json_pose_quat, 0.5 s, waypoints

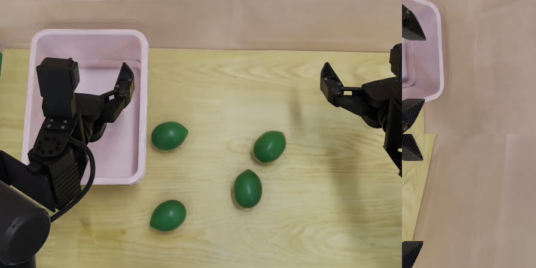R 477 -228 190, 79 12 -60, 16 -99 1, 108. L 476 208 198, 82 -13 -56, -14 -99 1, 87. Camera 178 50 971, 22 -1 -98, -4 -100 0
{"right": {"position": [0.477, -0.228, 0.190], "rotation": [0.030, -0.893, -0.075, -0.443], "gripper": 0.108}, "left": {"position": [0.476, 0.208, 0.198], "rotation": [0.040, 0.882, -0.059, 0.466], "gripper": 0.087}}

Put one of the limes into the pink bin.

{"left": {"position": [0.356, 0.054, 0.151], "rotation": [0.035, 0.915, -0.114, 0.385], "gripper": 0.085}}
